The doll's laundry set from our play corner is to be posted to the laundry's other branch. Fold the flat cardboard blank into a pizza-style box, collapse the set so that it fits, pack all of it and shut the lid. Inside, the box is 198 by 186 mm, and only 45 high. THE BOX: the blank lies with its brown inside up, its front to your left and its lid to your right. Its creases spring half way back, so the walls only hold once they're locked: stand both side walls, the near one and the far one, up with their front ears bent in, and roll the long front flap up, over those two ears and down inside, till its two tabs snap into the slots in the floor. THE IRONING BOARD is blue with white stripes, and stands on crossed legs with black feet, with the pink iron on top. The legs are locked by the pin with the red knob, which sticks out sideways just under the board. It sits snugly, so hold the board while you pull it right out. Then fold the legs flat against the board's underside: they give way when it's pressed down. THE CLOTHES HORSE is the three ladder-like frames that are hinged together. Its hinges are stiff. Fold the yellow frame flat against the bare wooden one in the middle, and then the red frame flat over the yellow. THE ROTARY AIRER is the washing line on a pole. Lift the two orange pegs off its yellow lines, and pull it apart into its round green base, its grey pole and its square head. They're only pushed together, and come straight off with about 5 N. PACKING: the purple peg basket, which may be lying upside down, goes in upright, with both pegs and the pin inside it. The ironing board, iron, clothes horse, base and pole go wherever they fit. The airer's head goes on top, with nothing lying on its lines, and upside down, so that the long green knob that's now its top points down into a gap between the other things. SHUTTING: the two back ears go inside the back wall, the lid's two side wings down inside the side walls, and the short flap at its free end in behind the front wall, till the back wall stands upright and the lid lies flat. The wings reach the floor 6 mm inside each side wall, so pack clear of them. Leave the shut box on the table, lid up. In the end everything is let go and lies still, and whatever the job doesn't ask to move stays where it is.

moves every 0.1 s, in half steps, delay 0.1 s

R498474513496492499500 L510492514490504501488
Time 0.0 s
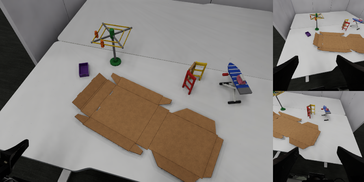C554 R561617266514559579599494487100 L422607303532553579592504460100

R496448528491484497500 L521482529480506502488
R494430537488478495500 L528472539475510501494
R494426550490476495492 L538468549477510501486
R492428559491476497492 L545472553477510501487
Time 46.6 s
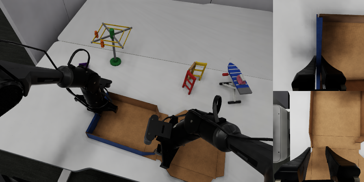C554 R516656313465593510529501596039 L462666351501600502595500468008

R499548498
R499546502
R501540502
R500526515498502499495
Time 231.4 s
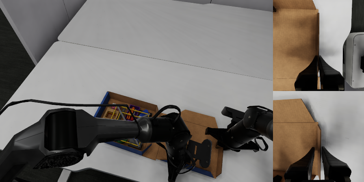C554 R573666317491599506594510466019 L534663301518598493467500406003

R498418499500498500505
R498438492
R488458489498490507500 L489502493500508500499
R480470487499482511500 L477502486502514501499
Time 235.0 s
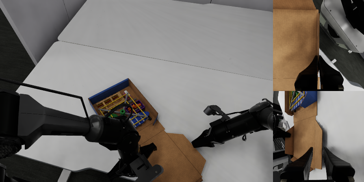C554 R549661318432573492563564543027 L499663294511598485417501444003

hold
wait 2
R503524497498502499500
R507548494496504499500
R507544496
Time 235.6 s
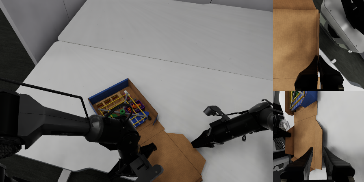C554 R549662317431572491563565543027 L499663294511598485417501444003

R506528498
R502512501
R502506501
R494506495
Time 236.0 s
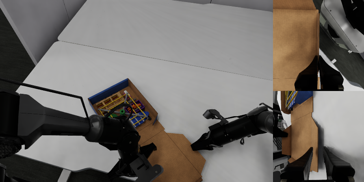C554 R550666317431572491563566541027 L499663294511598485417501444003

R486504489
R479500485
R477496486
R489496497503498497484
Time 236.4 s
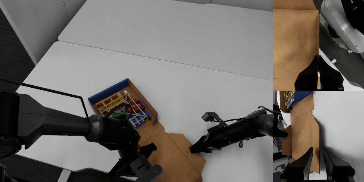C554 R548667315431571491563567539027 L499663294511598485417501444003

R502498506503498497484
R504490507503500497489
R496480501
R491474497
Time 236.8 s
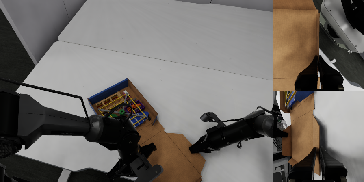C554 R547667315431572491564566540010 L499663294511598485417501444003

R488470493
R486476489505498490491
R484482488513498480491
R486488489518498470500
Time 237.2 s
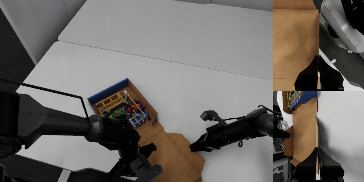C554 R546663314433574493565563542003 L499663294511598485417501444003

R492494494521500465500
R492496494521500465500
R492496494521500465500
R492496494523500464498
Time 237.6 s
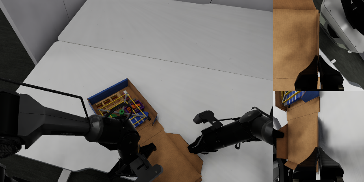C554 R544661313447585502574546549003 L499663293511598485417500444003

R492498494523500464498
R494502493518500470514
R494506495515500475508
R495510497513500480500
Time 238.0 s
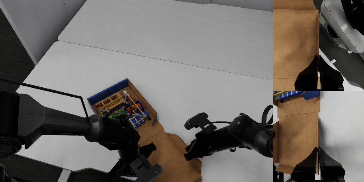C554 R543661312462592512580527553008 L499663293511598485417500444003

R498510501513502481500
R499506502511502486500
R499502502512500486490
R499496502514500483490
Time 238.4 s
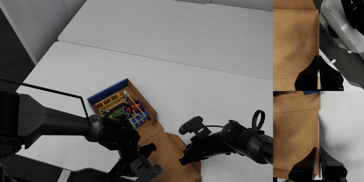C554 R542663311470594516582517555006 L499663293511598485417500444003

R496496499517500478500
R494494500518500476500
R496494499513500481500
R498496501510500491498
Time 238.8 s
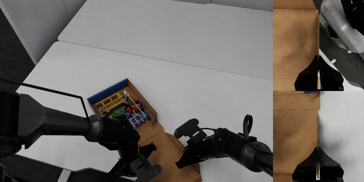C554 R541663311479595522583506555003 L499663293511598485417500444003

R501496502505500496498
R500496500
R500496500
R498496501
R501496502
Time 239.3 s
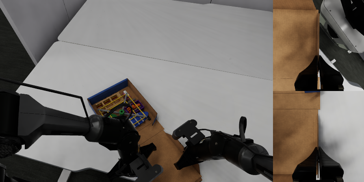C554 R541663311482595524583501555003 L499663293511598485417500444003

R501496502
R501496502
R501496502
R501498504
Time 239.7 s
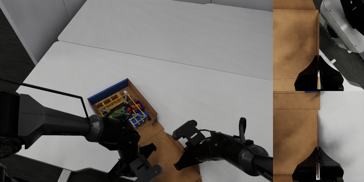C554 R541663310483595525584501555003 L499663293511598485417500444003

R499498504
hold
R501498502502500499518
R501498504502500499518
R501500502502500499512
hold
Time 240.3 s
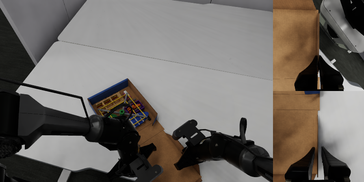C554 R541663311483595526583500555018 L499663293511598485417500444003

hold
hold
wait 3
R500472500498500501509
R502442499499502502509
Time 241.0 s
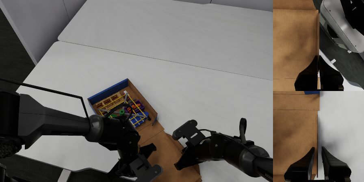C554 R541662311483595526583500556021 L499663293511598485417500444003

R502418499499502502505
R514428498495512512507
R529444498494520521506
R539466499495528531507 L519498501500492500499
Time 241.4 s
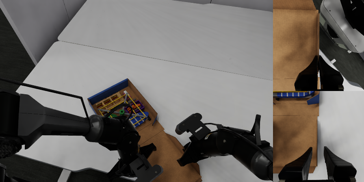C554 R541653311482595526583500555030 L499663293511598485417500444003

R542478500496530537505 L537498499500484500499
R540484501497530539507 L564496504500474500499
R539488499497530539506 L582494503501470498499
R524492495496520528500 L567496501501478498499
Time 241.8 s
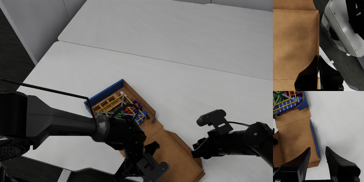C554 R550649312471591530591516539039 L502664294510598485423498437003

R519494494496518528505 L573494505503476495499
R523498493495518531505 L580494509501474496499
R521498494494518529500 L578494510501474496499
R522498496495520531505 L581494513501472498499
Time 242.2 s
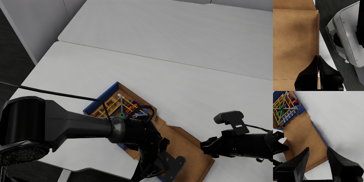C554 R556647312462586534592529527046 L513664295512598487435498424003

R524496497493522533505 L585492519503470497499
R520496498495518531500 L572492516503474497499
R525492501497520532505 L570492519503472495499
R533488505498524536505 L572492524501470496499
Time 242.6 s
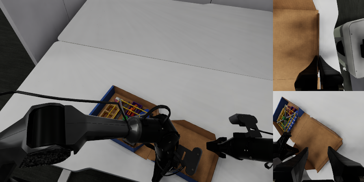C554 R561648311454581537588545513052 L527664299515598490452499412003

R541486504499530540507 L568490526501472498499
R542486506498530542505 L557490525501476498499
R542484506501530544507 L532484516498488488499
R542484506501530544505 L513480509496496478499
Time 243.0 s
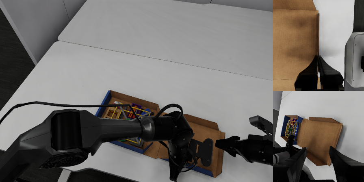C554 R568647311446572544579561497060 L536664302517598493467499406003

R540486507500530542507 L506474507493500471499
R538490508500528542505 L506472505492502467499
R528502508500522534500 L507478504494500475499
R515514508502518527500 L509484503497500484499
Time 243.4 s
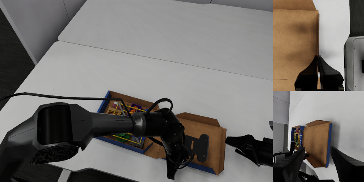C554 R575647312442563552566574485068 L535662303527596490468499405003

R500526508503510518500 L511488503501500489499
R492530509503504511500 L511490503502502493499
R489532505502502508500 L511490503502502493499
R491530505 L511490503502502493499
